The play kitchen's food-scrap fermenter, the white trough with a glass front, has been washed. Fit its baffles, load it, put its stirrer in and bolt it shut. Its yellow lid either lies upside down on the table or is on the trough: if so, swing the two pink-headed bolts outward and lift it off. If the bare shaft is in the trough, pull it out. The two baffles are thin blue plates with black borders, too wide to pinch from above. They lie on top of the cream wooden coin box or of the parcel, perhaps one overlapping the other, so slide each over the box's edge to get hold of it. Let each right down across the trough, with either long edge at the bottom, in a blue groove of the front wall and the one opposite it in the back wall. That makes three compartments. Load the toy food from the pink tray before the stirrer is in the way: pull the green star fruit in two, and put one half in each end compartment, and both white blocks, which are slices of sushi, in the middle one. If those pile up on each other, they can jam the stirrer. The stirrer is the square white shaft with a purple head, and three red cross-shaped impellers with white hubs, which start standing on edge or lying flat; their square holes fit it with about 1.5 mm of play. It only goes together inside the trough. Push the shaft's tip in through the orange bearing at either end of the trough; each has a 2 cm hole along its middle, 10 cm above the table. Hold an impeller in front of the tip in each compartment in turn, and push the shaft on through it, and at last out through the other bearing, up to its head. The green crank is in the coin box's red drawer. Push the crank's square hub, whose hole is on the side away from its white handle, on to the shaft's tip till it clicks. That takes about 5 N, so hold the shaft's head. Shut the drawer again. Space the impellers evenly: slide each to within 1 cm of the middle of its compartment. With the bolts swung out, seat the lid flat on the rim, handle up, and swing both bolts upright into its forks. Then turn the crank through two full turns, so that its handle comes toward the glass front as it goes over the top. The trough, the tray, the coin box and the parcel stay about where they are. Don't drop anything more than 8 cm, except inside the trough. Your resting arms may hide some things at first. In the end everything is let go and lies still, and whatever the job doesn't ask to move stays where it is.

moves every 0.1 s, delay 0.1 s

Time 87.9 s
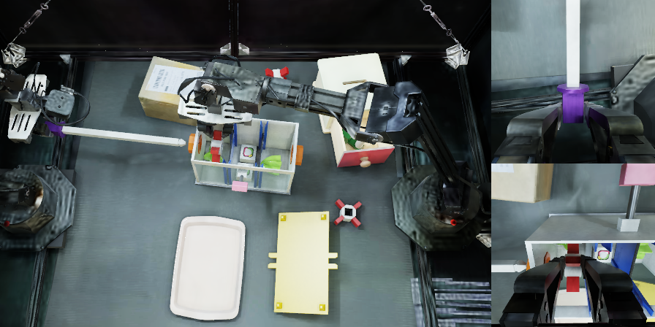C568 R482740362499600500401499512018 L386746367519598499512499599024

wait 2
R500498499 L503497501
R500496500 L506494501
R500498500 L512494500
L515496500
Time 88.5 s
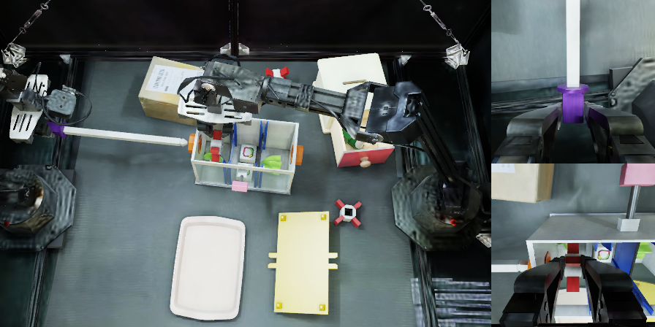C568 R481740362499600500401499512018 L388746367519598498511500599024

L517496501
L517496502
L511497503
L505497503
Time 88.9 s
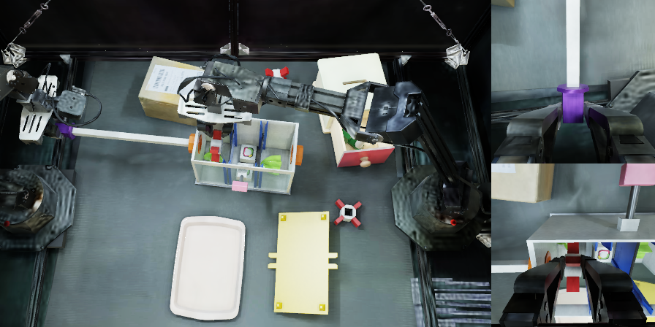C568 R481740362499600500401499512018 L393746366519598498511500599024

L502497504
L501497504
L501498503
L501498503
L501498503
L500499502
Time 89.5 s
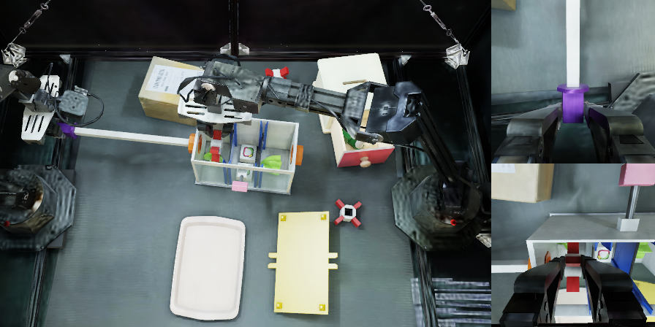C568 R481740362499600500401499512018 L394745366519598498511500599024

hold
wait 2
L506499500
L511500499
L516500498
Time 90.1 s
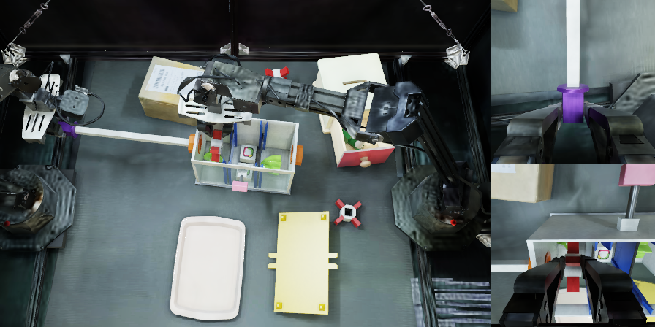C568 R481740362499600500401499512018 L395745366519598499512499599024

L519500497
L520500497
L519501497
L518501497
